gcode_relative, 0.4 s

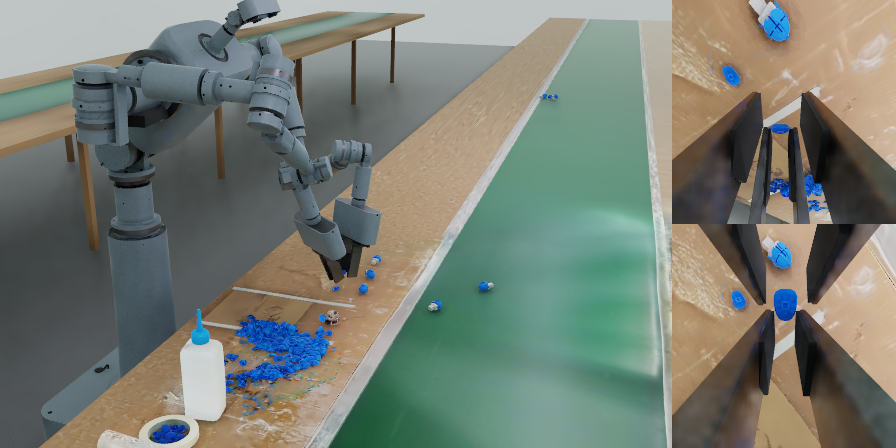R 392 -9 77, 22 30 -93, 81 -59 0, 15. L 416 21 82, -10 -15 -98, 82 -58 0, 30. Camera 987 -1685 865, -31 89 -34, 94 33 0

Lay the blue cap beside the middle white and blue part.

T1 G91 G1 X0.0 Y0.0 Z0.0 A0.0 B0.0 C0.0 S11.8
T2 G91 G1 X0.4 Y1.4 Z0.1 A-0.3 B0.0 C-0.1 S29.6
